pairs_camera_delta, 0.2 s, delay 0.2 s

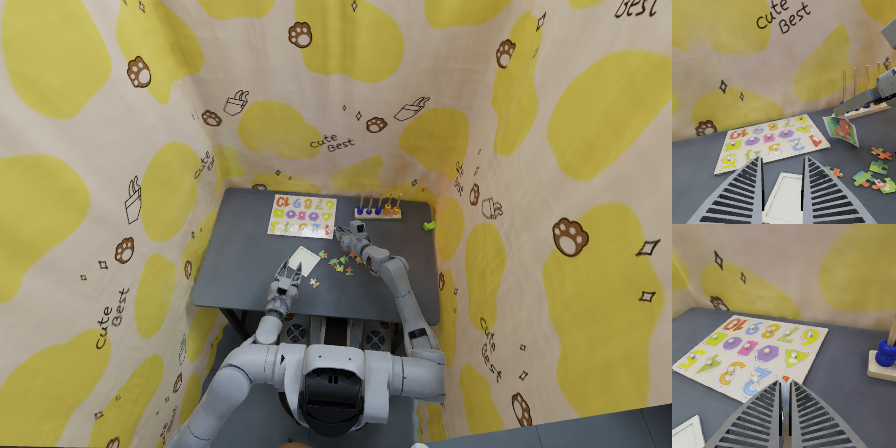R 13 23 1507, -42 -32 85, 90 -21 37, 8. L -164 154 1357, 17 -63 76, 95 30 3, 40. Camera 1384, 2 -54 -84

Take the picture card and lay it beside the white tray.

R: position x=-32 y=-24 z=-57 rotation rx=-3.1 ry=-6.4 rz=+11.3 grip=-5 | L: position x=+10 y=-8 z=+11 rotation rx=+1.8 ry=+0.7 rz=-3.1 grip=+1
